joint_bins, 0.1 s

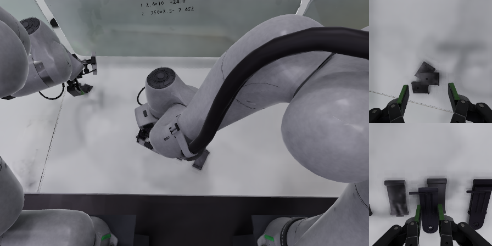R joints 29 21 17 -136 -10 154 -98, 338 66 32, -3 1 -100, 44 90 0, 30. L joints 2 23 8 -132 -14 162 101, 550 419 45, 14 1 -99, -96 -23 -14, 70. Camera 3 2 849, 43 1 -90, 0 -100 -1

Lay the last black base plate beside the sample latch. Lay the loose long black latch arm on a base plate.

128 128 128 128 127 128 129 0 128 128 128 128 127 128 128 196
